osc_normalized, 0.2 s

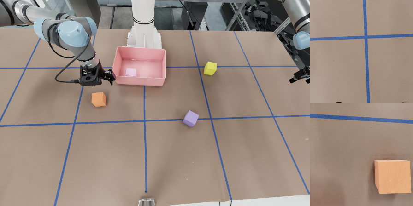R 418 -225 116, 0 0 -100, 6 -100 0, 88. L 476 798 197, -1 2 -100, -4 -100 -2, 87. Camera 801 8 698, -41 7 -91, 5 100 5

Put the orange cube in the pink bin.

[0.053, -0.097, -0.060, 0.000, 0.000, 0.010, -1.00, 0.000, 0.000, 0.000, 0.000, 0.000, 0.000, -0.99]
